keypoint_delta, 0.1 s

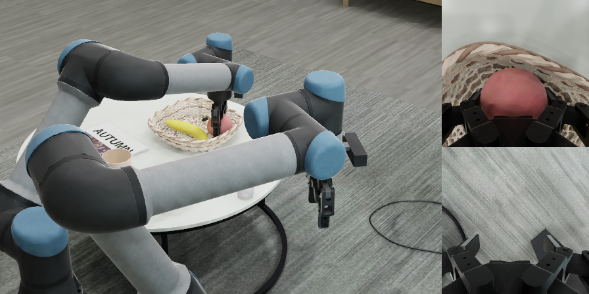R 200 865 1230, 3 100 0, 10 0 -99, 85. L -4 1087 1997, 0 100 0, -19 0 -98, 73. Camera 1120, 0 50 87, 100 0 0

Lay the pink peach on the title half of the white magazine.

R500500500 L499488500508499540493499461
